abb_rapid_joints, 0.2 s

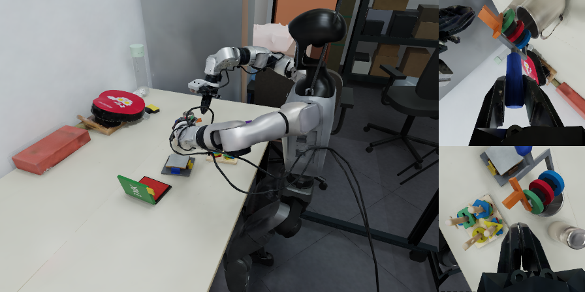R joints -96 -41 69 18 49 65 51, 353 -43 153, 12 37 -92, 93 -35 -2, 1. L joints -82 71 -98 9 44 -10 27, 387 79 162, 57 -78 -26, 40 54 -74, 20. Camera -16 792 627, 28 -77 -57, -94 -35 0
T_ROB_R: MoveAbsJ [-96.1,-41.1,68.6,17.6,49.0,65.3,51.1], vmax, fine, tool0;
T_ROB_R: g_MoveTo 1.2;
T_ROB_L: MoveAbsJ [-81.8,70.7,-98.2,8.8,44.5,-9.5,27.1], vmax, fine, tool0;
T_ROB_L: g_MoveTo 19.9;

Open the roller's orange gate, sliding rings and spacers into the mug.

T_ROB_R: MoveAbsJ [-97.7,-39.1,70.2,20.1,47.9,65.2,52.7], vmax, fine, tool0;
T_ROB_R: g_MoveTo 1.0;
T_ROB_L: MoveAbsJ [-81.7,70.7,-98.1,8.9,44.5,-9.9,27.5], vmax, fine, tool0;
T_ROB_L: g_MoveTo 7.7;
